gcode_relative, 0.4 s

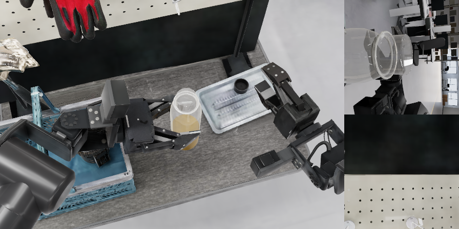R 481 -225 266, 97 24 0, -1 2 100, 62. L 423 -48 290, -4 -97 -24, -100 5 -2, 54. Camera 149 59 921, 42 -12 -90, -27 -96 0

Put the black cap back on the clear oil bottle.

T1 G91 G1 X35.9 Y-28.8 Z-90.5 A37.2 B22.2 C-4.1 S62.1
T2 G91 G1 X0.0 Y0.0 Z0.0 A0.0 B0.0 C0.0 S12.2
